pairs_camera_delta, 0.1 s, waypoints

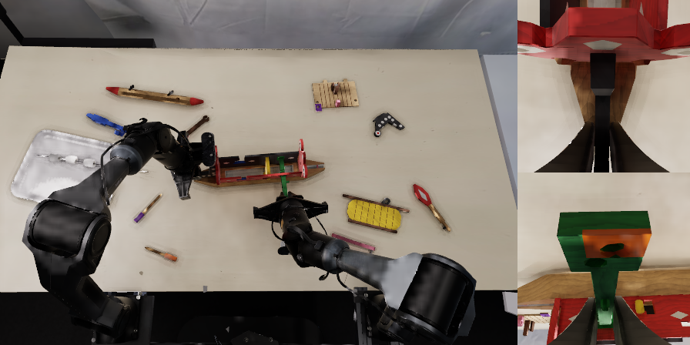R 66 61 896, -8 -34 94, -100 7 -6, 11. L -154 3 930, 24 32 92, 10 93 -35, 9. Camera 933, 2 -34 -94

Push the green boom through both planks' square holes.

R: position x=+0 y=-8 z=+3 rotation rx=+0.0 ry=+0.1 rz=+0.3 grip=-11 | L: position x=+0 y=+0 z=+0 rotation rx=+0.0 ry=+0.0 rz=+0.1 grip=-9
